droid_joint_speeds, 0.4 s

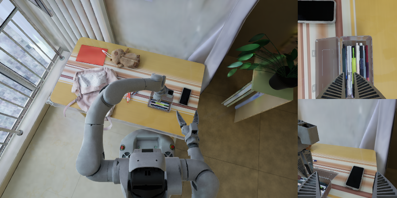R joints -128 3 9 -162 5 -16 6, 335 -265 198, 93 -1 -38, 0 -100 1, 119. L joints -53 -3 124 -77 -61 40 -43, 463 -99 76, -2 -10 -99, -96 29 -1, 18. Camera 52 2 1277, 33 -1 -94, -1 -100 1

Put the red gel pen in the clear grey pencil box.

[0.00, 0.00, 0.00, 0.00, 0.00, 0.00, 0.00, 0.01, -0.09, 0.15, 0.10, -0.20, 0.13, -0.19, -0.04, 0.85]
